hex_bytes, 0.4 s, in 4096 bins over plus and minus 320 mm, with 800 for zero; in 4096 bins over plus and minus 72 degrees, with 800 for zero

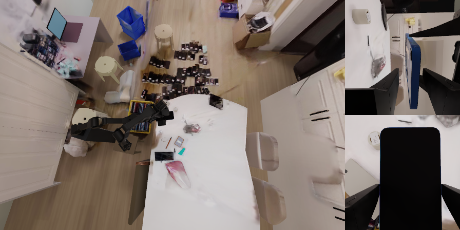R -62 1034 254, 37 93 7, 13 2 -99, 71. L -124 1047 243, 99 -1 13, -1 -100 -1, 30. Camera 1182, 1 97 24, 100 -1 0

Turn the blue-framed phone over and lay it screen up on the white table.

80080080080080080048B8037FE767800800800A61
